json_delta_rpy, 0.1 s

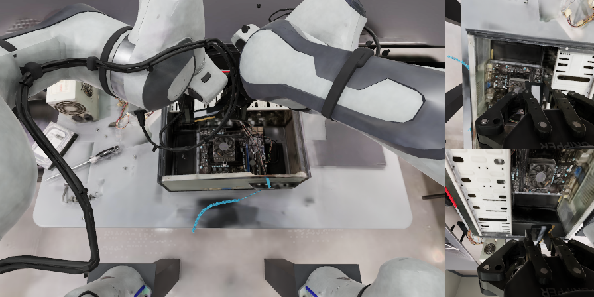R 460 19 268, -3 51 -86, -100 -8 -1, 27. L 451 103 253, -3 5 -100, 99 14 -2, 27. Camera 169 20 797, 33 -1 -94, 1 -100 1

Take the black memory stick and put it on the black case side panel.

{"right": {"position": {"x": -0.5, "y": 0.2, "z": 0.3}, "grip": 0.00}, "left": {"position": {"x": 0.0, "y": 0.4, "z": 0.0}, "grip": 0.68}}
